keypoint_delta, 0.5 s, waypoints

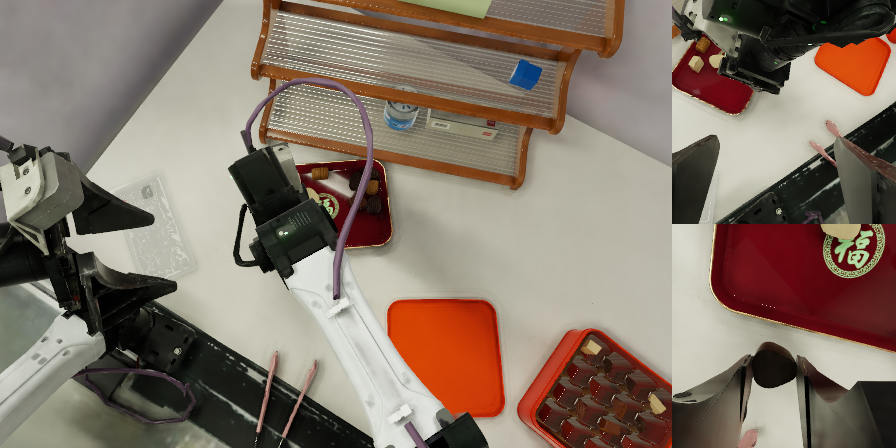R -65 664 157, -13 93 35, 94 0 35, 31. L -193 442 96, 84 44 33, 46 -24 -86, 86. Camera 761, 0 96 27, 100 0 0

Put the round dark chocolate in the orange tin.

R535477463506495520498495510
